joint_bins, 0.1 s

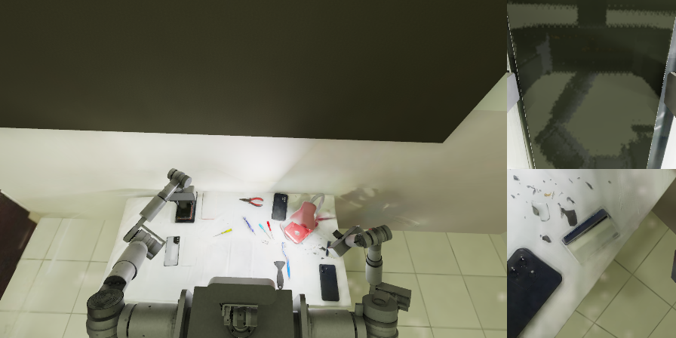R joints 128 -59 -88 -120 43 135 -20, 379 -414 197, 32 3 -95, 62 -77 18, 80. L joints -136 -83 132 -56 -33 90 -32, 628 364 44, 1 0 -100, 6 -100 0, 72. Camera -80 -19 1435, 57 0 -82, 3 -100 2

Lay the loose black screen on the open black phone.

128 128 128 128 128 128 128 255 128 128 128 127 128 129 127 255
